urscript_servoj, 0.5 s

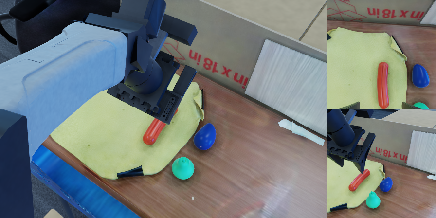R joints 19 78 53 -36 6 11, 281 84 87, 49 5 -87, 10 -100 -1, 74. Camera 0 -162 591, 48 36 -80, 61 -80 0
servoj([0.3239, 1.3555, 0.9299, -0.6359, 0.1092, 0.2003])
rq_move(0)

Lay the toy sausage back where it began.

servoj([0.2875, 1.5478, 0.8472, -0.3763, 0.0854, 0.1549])
rq_move(70)
